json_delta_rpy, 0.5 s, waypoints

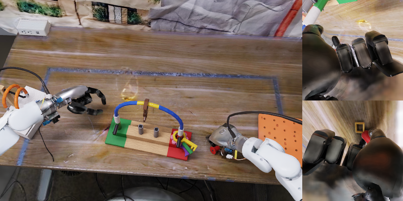R 445 -253 15, 0 -3 -100, -85 -52 1, 16, tips 1 -148 241, 1 -174 241, 9 -146 145, 33 -145 138, 48 -147 128. L 519 189 154, -14 -78 -61, 99 -13 -6, 27, tips -36 151 231, -36 186 231, -13 155 133, 7 158 128, 24 168 121. Camera -8 -32 1105, 51 4 -86, 8 -100 0

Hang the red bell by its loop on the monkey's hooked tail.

{"right": {"position": {"x": -14.8, "y": 28.1, "z": 84.7}, "rotation": {"roll": -5.0, "pitch": -3.6, "yaw": 10.5}, "grip": 0.00}, "left": {"position": {"x": 0.0, "y": -0.1, "z": 0.2}, "rotation": {"roll": 0.1, "pitch": -0.1, "yaw": 0.0}, "grip": 0.31, "thumb": {"thumb_x": 0.2, "thumb_y": 0.7, "thumb_z": -0.2}, "index": {"index_x": 0.2, "index_y": -0.8, "index_z": -0.2}, "middle": {"middle_x": 0.0, "middle_y": -0.1, "middle_z": 0.1}, "little": {"little_x": 0.0, "little_y": 0.1, "little_z": 0.0}}}
